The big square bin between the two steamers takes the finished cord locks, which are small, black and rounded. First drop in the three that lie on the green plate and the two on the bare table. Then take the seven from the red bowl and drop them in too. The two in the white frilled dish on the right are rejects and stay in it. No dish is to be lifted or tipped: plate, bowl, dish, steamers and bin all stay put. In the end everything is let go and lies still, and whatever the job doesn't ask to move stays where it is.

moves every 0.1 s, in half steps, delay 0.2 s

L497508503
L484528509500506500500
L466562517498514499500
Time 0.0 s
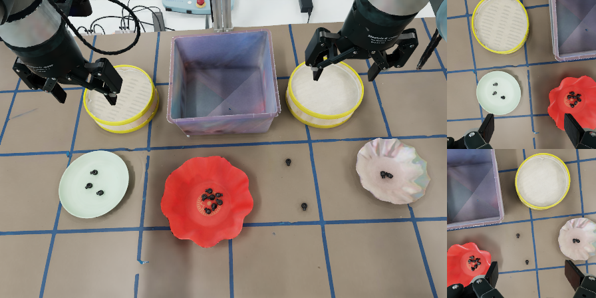C565 R550610332500600508600500494090 L434611325496600503600504494089

L444602524498524499500
L424640527496534499500
L403676523496542499500
L389702511496550499500
L379722497494554498500
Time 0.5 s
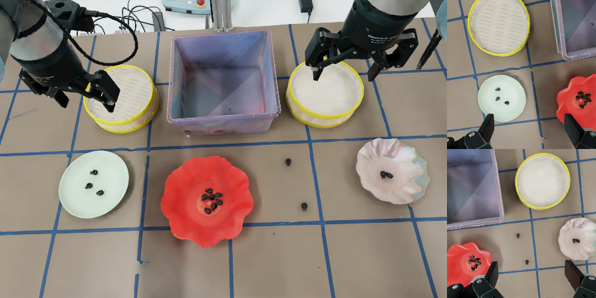C565 R550610332500600508600500494090 L427625328496600502598504483089

L374732476495558496500
L405678475497544497500
L409676459497546497500
L414670444497546497500
L415672431499548497500
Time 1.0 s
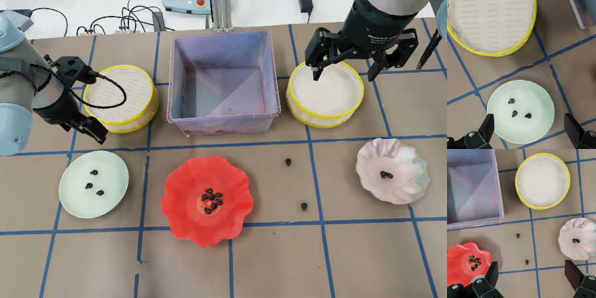C565 R550610332500600508600500494090 L409658326498600501590502455089

L421666421499548497500
L432648419499544497500
L449622425499536497500
L464588442499528497500
L478556462498518499500
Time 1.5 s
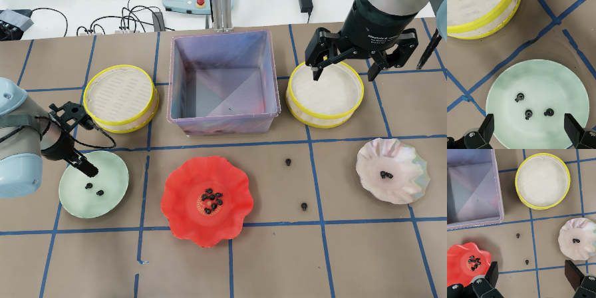C565 R550610332500600508600500494090 L399680316500600500578500437089

L488532476500510500500
L493516489
L496508494
L497504497
hold
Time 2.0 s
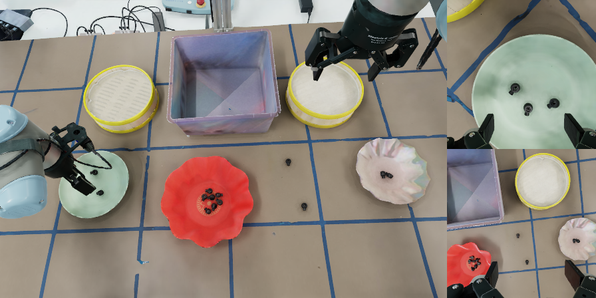C565 R550610332500600508600500494090 L396687312500600500573500432089

hold
hold
hold
hold
L500502500500500500460
L500504500500500500460
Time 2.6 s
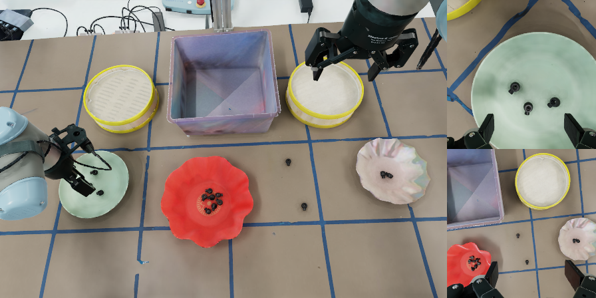C565 R550610332500600508600500494090 L396687311500600500573500431089

L501506498500500500460
L501506498
L501506498500500500460
L501508498500500500466
L501510498500500500481
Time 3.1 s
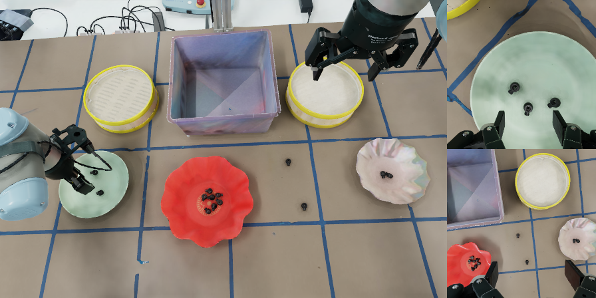C565 R550610332500600508600500494090 L396688311500600500573500431049

L503514499500500500481
L503516499500500500485
L502516501500500500495
L500516500
L500516500
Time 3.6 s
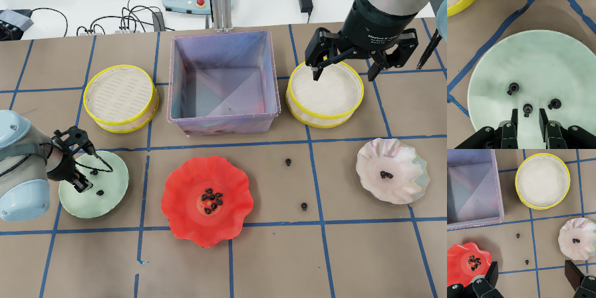C565 R550610332500600508600500494090 L396690311500600500573500432030

L500512500
L500512500
L502510501
L502510501
L502510501
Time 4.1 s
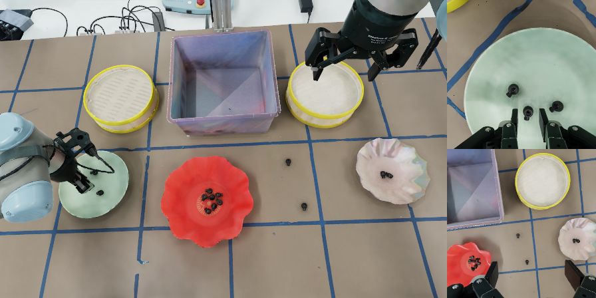C565 R550610332500600508600500494090 L396692311500600500573500432030

L503510499
L501508498
L501508498
L500508500
L500508500
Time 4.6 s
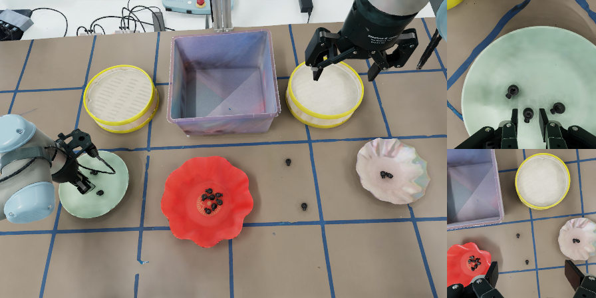C565 R550610332500600508600500494090 L396693311500600500573500432030

L502508501
L502508501
L502508501
L502508501
L500506500
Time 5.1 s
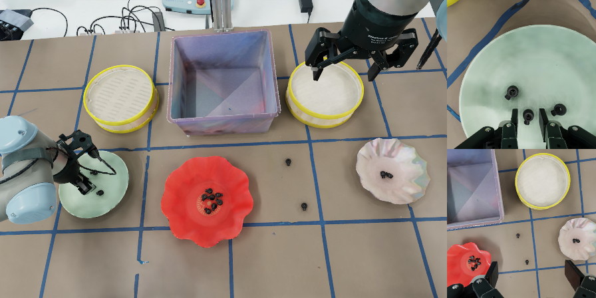C565 R550610332500600508600500494090 L396694311500600500573500432030

hold
hold
hold
hold
hold
